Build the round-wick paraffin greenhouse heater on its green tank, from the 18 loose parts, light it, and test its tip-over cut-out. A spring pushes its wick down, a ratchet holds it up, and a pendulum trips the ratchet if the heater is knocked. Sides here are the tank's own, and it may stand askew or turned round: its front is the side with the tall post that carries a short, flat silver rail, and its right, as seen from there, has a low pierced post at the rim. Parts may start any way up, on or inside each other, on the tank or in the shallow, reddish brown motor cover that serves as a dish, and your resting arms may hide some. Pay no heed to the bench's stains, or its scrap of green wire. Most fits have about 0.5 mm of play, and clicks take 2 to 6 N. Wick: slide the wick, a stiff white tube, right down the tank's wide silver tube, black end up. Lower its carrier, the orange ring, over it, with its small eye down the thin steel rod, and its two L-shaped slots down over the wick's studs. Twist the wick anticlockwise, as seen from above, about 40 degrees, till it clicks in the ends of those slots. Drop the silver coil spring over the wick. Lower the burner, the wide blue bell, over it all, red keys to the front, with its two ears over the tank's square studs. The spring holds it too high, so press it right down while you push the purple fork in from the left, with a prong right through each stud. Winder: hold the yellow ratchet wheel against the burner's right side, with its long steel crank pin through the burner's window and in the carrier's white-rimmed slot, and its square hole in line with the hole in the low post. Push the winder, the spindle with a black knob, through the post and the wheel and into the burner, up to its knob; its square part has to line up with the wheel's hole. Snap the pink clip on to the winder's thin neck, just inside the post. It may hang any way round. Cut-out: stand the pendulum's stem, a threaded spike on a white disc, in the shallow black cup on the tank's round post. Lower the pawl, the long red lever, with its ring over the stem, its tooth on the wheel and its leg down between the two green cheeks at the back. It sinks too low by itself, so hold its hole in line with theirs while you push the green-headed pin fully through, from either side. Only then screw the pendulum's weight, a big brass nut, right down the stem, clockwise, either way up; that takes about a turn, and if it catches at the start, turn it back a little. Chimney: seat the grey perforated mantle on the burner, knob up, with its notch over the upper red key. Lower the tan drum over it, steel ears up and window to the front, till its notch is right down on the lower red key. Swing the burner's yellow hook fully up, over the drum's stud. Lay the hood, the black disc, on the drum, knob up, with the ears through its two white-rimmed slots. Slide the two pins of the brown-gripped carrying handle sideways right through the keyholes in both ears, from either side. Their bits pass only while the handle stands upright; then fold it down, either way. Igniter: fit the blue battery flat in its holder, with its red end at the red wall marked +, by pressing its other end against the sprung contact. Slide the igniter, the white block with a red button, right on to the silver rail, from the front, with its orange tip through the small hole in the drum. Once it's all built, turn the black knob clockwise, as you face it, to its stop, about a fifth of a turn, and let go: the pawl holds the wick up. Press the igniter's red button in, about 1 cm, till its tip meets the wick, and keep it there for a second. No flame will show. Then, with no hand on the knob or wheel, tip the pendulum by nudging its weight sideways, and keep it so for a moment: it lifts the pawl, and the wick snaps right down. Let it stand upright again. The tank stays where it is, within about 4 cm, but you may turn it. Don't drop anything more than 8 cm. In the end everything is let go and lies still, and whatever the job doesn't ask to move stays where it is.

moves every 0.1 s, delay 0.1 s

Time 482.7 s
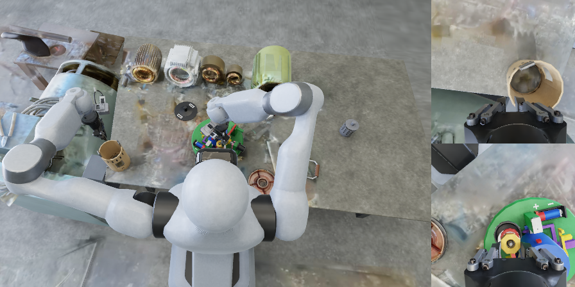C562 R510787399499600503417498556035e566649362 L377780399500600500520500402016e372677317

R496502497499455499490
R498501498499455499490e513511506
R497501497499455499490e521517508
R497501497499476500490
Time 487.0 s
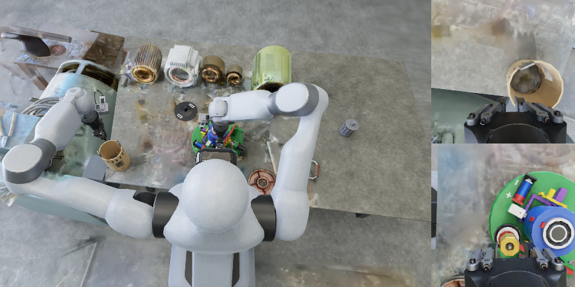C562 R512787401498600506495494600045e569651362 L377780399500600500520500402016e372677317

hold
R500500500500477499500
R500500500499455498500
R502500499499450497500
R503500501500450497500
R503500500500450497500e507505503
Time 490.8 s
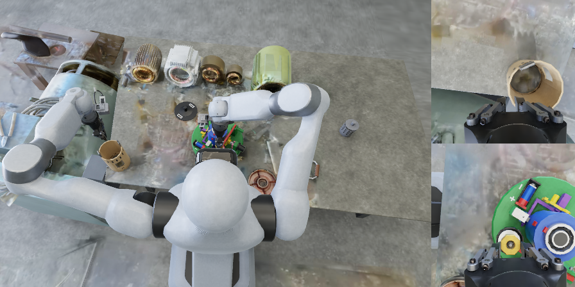C562 R510787400497600504494496600034e572653363 L377780399500600500520500402016e372677317

R500500500500500500490
R500500500
hold
hold
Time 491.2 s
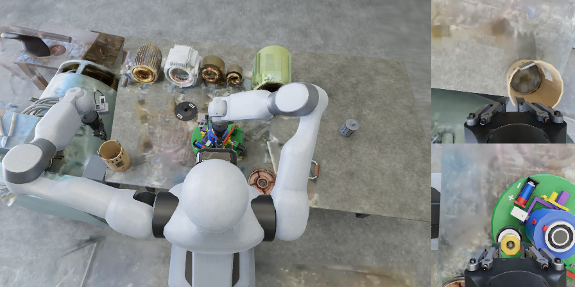C562 R510787400497600504494495600034e570652363 L377780399500600500520500402016e372677317

hold
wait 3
R500500500500480499490
R500500500501460499490
R501500499500456498490
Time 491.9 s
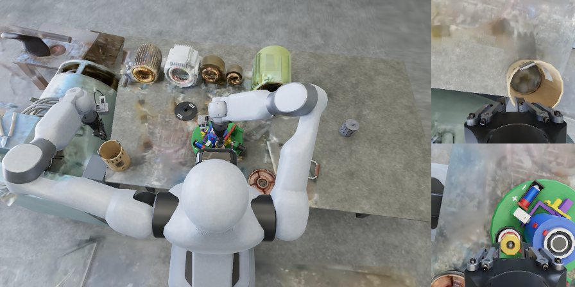C562 R509787400496600504464495593034e569651362 L377780399500600500520500402016e372677317

R500499499500455498490
R500499500501455498490e506504502
R499499500501455499490e515509505
R496501498499456500490
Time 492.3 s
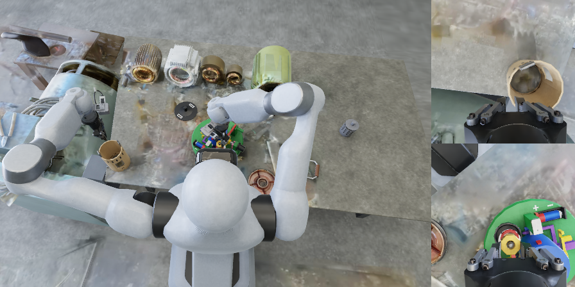C562 R509787399498600502417497556034e567649362 L377780399500600500520500402016e372677317

R495501498499455500490
R495500498500455500490e514512506
R494499498500455500490e521517508
R493500496499475501490
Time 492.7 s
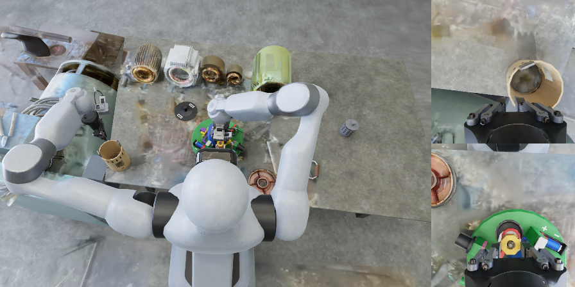C562 R510787397499600501401499489034e571652363 L377780399500600500520500402016e372677317

R494500496499495501490
R495500497
R495500497
R500500500500500500490
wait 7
R500500500500520501490
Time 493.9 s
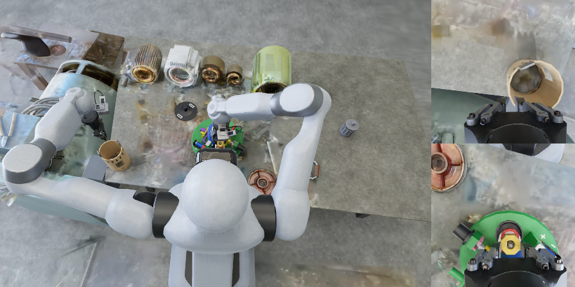C562 R510787396499600501403500477034e574655364 L377780399500600500520500402016e372677317

R500500500500540502490
R500499502501545501490e511511505
R501498504501545501490e516516506
R499500501500545502490
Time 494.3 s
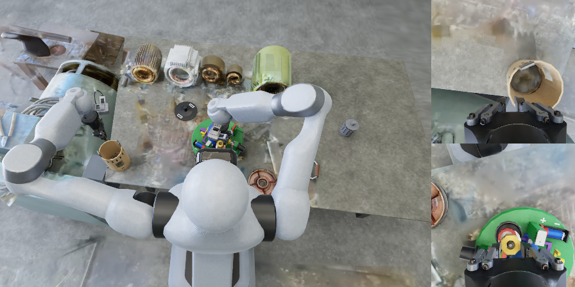C562 R510787398498600502406498533034e576656365 L377780399500600500520500402016e372677317

R499502501500545502490
R499503501500545502490
R499502501500545502490
R499501502501544502490
